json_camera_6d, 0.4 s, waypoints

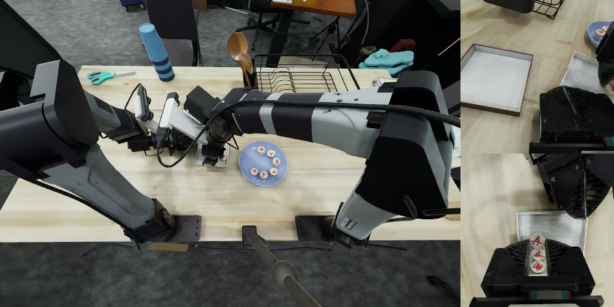R -79 2 531, -34 35 87, 5 -92 39, 24. L -120 -65 567, 90 -16 42, 36 80 -48, 0. Camera 525, 2 -40 -92
{"right": {"position": [-0.079, 0.002, 0.531], "rotation": [-0.940, -0.173, -0.294, 0.047, -0.919, 0.392], "gripper": 0.024}, "left": {"position": [-0.120, -0.065, 0.567], "rotation": [0.257, -0.579, -0.774, 0.364, 0.800, -0.478], "gripper": 0.000}}

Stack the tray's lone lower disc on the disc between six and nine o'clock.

{"right": {"position": [0.024, 0.020, 0.487], "rotation": [-0.927, -0.249, -0.280, 0.128, -0.914, 0.386], "gripper": 0.016}, "left": {"position": [-0.121, -0.058, 0.570], "rotation": [0.273, -0.596, -0.755, 0.366, 0.790, -0.492], "gripper": 0.000}}
